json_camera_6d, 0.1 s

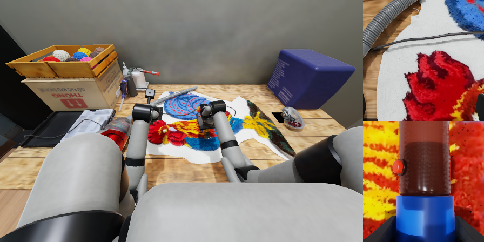R 139 37 735, -4 38 92, 98 -14 10, 44. L -170 -50 662, -12 -9 99, 98 14 14, 89. Base. Camera 627, 0 -70 -71
{"right": {"position": [0.139, 0.037, 0.735], "rotation": [-0.169, -0.915, 0.367, 0.985, -0.141, 0.103], "gripper": 0.044}, "left": {"position": [-0.170, -0.050, 0.662], "rotation": [0.147, -0.986, -0.075, 0.981, 0.136, 0.136], "gripper": 0.089}, "base": [0.000, 0.000, 0.000]}

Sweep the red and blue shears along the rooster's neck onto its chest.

{"right": {"position": [0.151, 0.049, 0.721], "rotation": [-0.170, -0.924, 0.342, 0.984, -0.141, 0.108], "gripper": 0.000}, "left": {"position": [-0.170, -0.050, 0.662], "rotation": [0.147, -0.986, -0.076, 0.981, 0.136, 0.138], "gripper": 0.089}, "base": [0.000, 0.000, 0.000]}
